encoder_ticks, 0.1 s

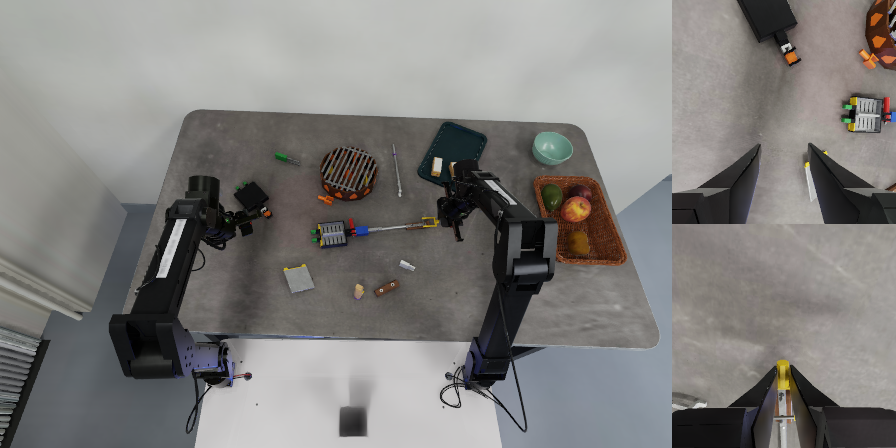R joints 1 114 84 -46 -10 86, 421 -270 38, 17 12 -98, -98 -11 -18, 9. L joints 1 78 65 -54 14 -17, 312 270 156, 36 -21 -91, 21 -93 30, 37. Camera -126 47 979, 49 -1 -87, 1 -100 2
2054,3348,3009,1522,1932,3024,9,2062,2939,2792,1439,2210,1851,37

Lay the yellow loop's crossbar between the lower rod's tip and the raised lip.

2043,3348,2991,1552,1930,3013,0,2062,2939,2792,1439,2210,1851,38
